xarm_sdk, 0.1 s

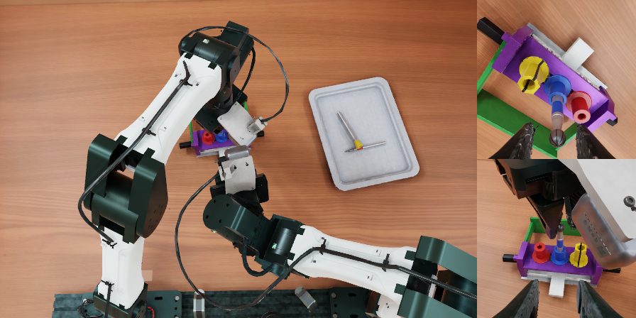R 267 44 147, 89 22 -40, 23 -97 -1, 24. L 366 66 113, -1 0 -100, -71 71 1, 27. Camera 17 19 892, 33 1 -95, -2 -100 -2
right.set_servo_cartesian([267.3, 44.3, 146.9, -178.0, -66.3, 11.8])
right.set_gripper_position(238)
left.set_servo_cartesian([366.4, 65.8, 113.0, 179.6, -0.1, -134.9])
left.set_gripper_position(262)

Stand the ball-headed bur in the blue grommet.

right.set_gripper_position(226)
left.set_servo_cartesian([366.4, 67.0, 114.5, 179.8, -0.1, -134.7])
left.set_gripper_position(263)
